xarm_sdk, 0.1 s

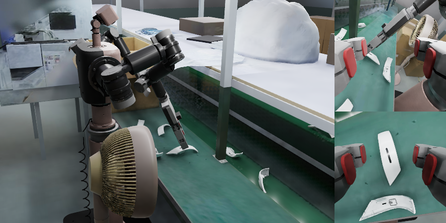R 389 -174 85, 42 2 -91, -28 -95 -15, 106. L 323 37 274, -5 -95 -30, -93 -7 37, 106. Camera -322 -1718 867, 35 87 -34, 93 -37 0
right.set_servo_cartesian([389.1, -173.8, 84.7, -170.6, -23.0, -20.4])
right.set_gripper_position(848)
left.set_servo_cartesian([323.2, 36.7, 273.7, 129.1, -61.5, -38.3])
left.set_gripper_position(850)

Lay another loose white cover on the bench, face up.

right.set_servo_cartesian([351.1, -173.5, 89.9, -169.8, -11.3, -38.2])
right.set_gripper_position(850)
left.set_servo_cartesian([323.1, 36.7, 273.7, 129.0, -61.5, -38.4])
